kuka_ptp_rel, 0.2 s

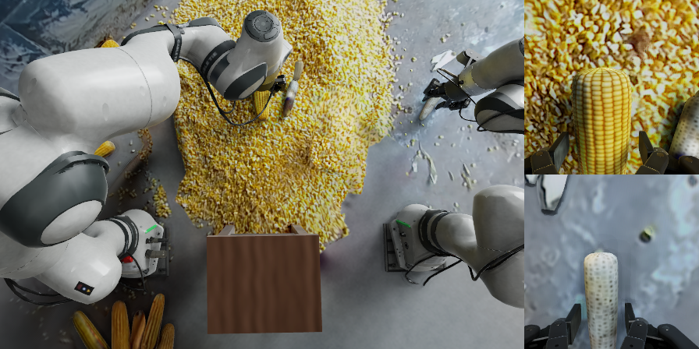R joints -84 39 63 -143 -66 142 67, 425 -557 19, -1 1 -100, -56 -83 0, 51. L joints -33 25 -12 -114 7 138 -53, 434 47 100, 0 0 -100, 6 -100 0, 77. Camera 127 61 930, 6 -2 -100, -2 -100 1

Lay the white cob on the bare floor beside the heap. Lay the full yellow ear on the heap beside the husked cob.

R: PTP_REL {A1 -2.26, A2 -0.75, A3 2.89, A4 -0.56, A5 1.72, A6 -1.01, A7 -0.98}
R: GRIP(52.2)
L: PTP_REL {A1 0.13, A2 -1.11, A3 -0.16, A4 0.13, A5 -0.40, A6 -1.20, A7 0.28}
L: GRIP(76.2)
